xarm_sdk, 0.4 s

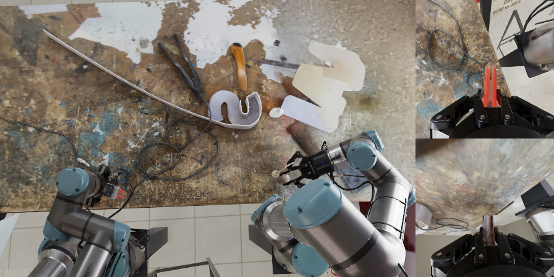R 243 -265 96, -31 81 -50, -94 -35 0, 30. L 237 355 77, 1 0 -100, -93 36 -1, 42. Camera 150 3 1333, 19 -1 -98, -3 -100 0
right.set_servo_cartesian([242.7, -265.3, 95.6, 179.9, 59.8, -69.4])
right.set_gripper_position(293)
left.set_servo_cartesian([237.0, 354.9, 77.3, -179.6, 0.3, -110.8])
left.set_gripper_position(405)

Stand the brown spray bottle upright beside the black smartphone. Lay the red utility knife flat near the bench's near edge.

right.set_servo_cartesian([245.1, -360.2, 89.0, 180.3, 60.0, -68.9])
right.set_gripper_position(4)
left.set_servo_cartesian([227.9, 184.7, 75.7, -179.8, 0.2, -99.8])
left.set_gripper_position(9)
